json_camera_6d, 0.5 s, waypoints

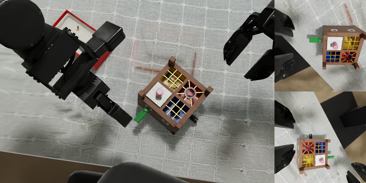R 233 -54 677, -32 59 74, -76 -63 17, 39. L -47 55 704, 40 47 78, 66 44 -61, 41. Camera 867, 0 -26 -97
{"right": {"position": [0.233, -0.054, 0.677], "rotation": [-0.562, 0.506, -0.654, -0.761, -0.626, 0.169], "gripper": 0.039}, "left": {"position": [-0.047, 0.055, 0.704], "rotation": [0.634, -0.762, 0.134, 0.659, 0.442, -0.608], "gripper": 0.041}}

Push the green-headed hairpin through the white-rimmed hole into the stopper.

{"done": true}
